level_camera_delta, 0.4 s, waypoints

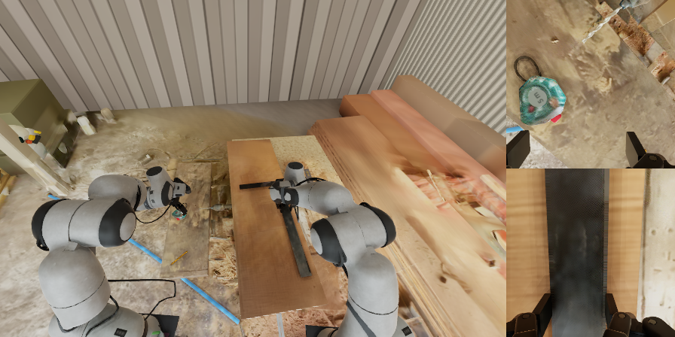R 210 1039 638, 1 100 -6, 99 0 15, 52. L -390 1040 627, 8 100 4, 77 -4 -64, 88. Camera 1112, 2 74 68, 100 -2 0

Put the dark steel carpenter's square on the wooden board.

R496509500500501502466 L460543547509498516499
